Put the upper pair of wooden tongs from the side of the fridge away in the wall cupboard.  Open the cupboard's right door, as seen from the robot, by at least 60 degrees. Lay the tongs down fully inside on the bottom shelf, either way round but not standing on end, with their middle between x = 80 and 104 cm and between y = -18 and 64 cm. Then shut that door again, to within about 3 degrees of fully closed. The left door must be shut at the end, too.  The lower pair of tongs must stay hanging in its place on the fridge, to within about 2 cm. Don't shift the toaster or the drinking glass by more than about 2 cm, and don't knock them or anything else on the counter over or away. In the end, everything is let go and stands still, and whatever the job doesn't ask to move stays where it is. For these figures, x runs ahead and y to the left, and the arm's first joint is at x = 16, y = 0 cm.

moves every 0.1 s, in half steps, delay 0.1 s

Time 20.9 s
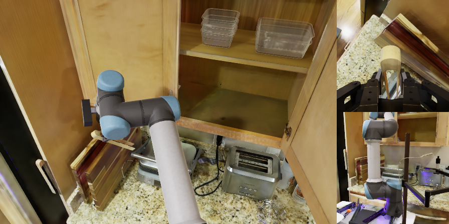C538 R444666426482596523467472590023

R651488485520468450490
R650490477520468450490
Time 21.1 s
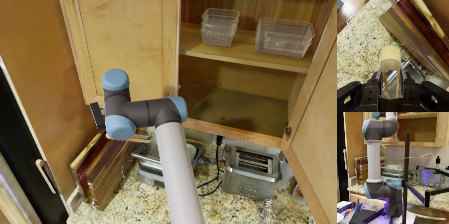C538 R455665426491596527456472586023

R649494465518468452490
R648494459518468452490
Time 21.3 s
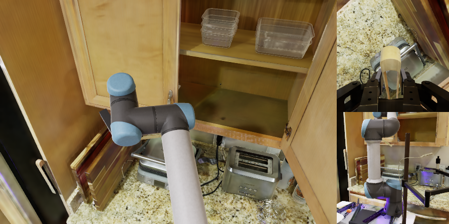C538 R472664422506594534441477577023

R646496455517468454490
R644496454518468452490
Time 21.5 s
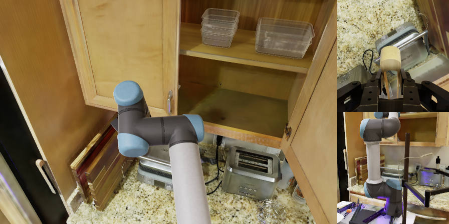C538 R485664418516590540430482569023

R647498469517470454490
R647498485515472455490
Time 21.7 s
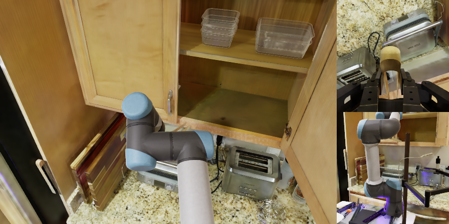C538 R498664415525585547421490560023

R635500532512480469490
R623502569509486479490
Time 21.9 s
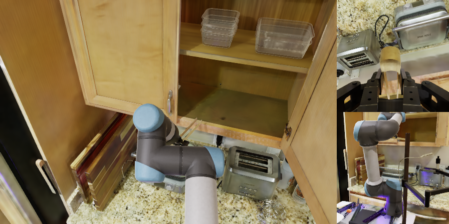C538 R511664416531579553416498554023

R600506606505494491490
R587508617
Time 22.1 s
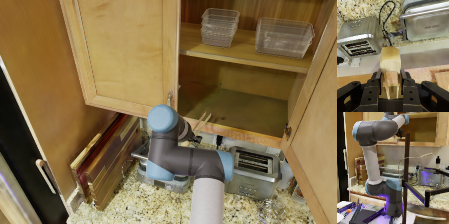C538 R519664423532577555414499552023

R578508626
R578508626
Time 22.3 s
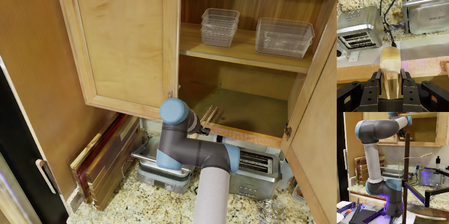C538 R528665436533577555414500551023

R578508628
R578506628
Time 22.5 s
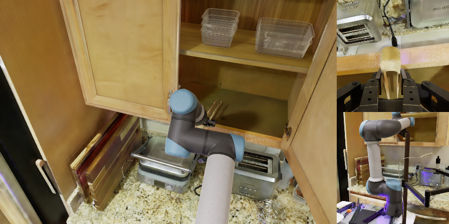C538 R535666448533577555414500551023

R571506613
R563506600
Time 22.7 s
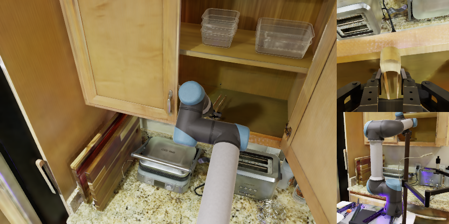C538 R540666457533577555414500551023

R542514567
R531522548
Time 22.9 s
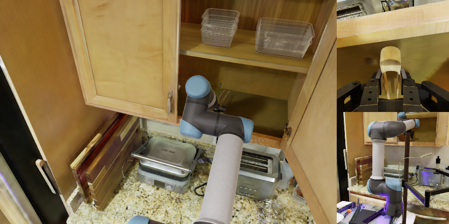C538 R546667467533577555414500551023

R517524524
R514522520
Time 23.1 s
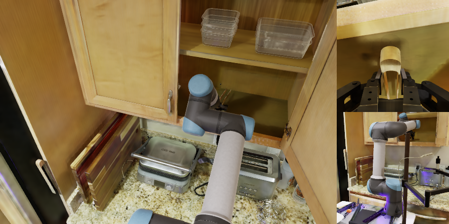C538 R548669469533577555414500551023

R507512511
R505508507
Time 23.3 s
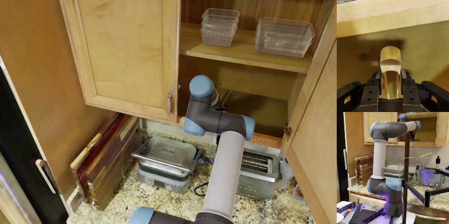C538 R548671470533576555414500551023

R504504502498500500527
R504502500500500500527
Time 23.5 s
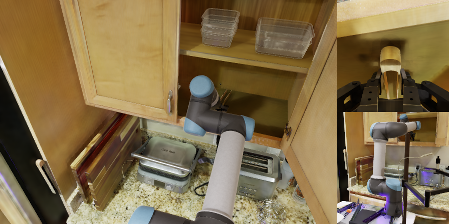C538 R548671471533577555414500551023

R502500500500500500527
R502500500500500500517
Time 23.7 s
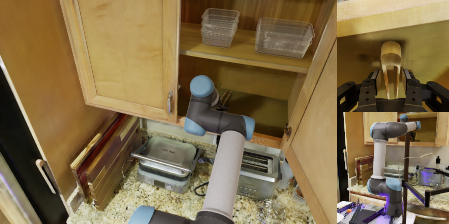C538 R549671471533577555414500551045

hold
hold
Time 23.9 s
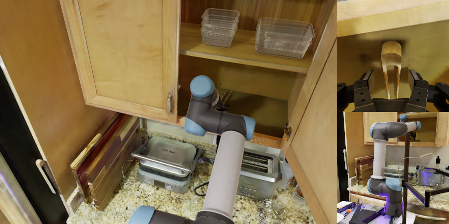C538 R549671471533577555414500551049

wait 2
R497486494
R493474487
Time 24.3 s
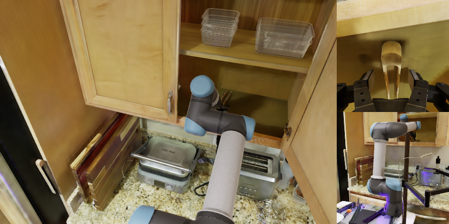C538 R549671470533577555414500551049

R480448461502500498514
R470432442504500498514
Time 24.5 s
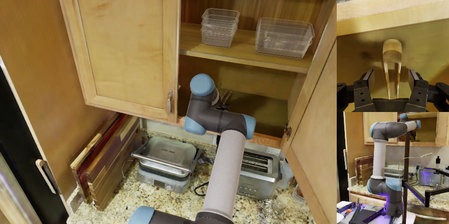C538 R548668469533577555414500551050

R457442400513500493522
R452470376519500490510
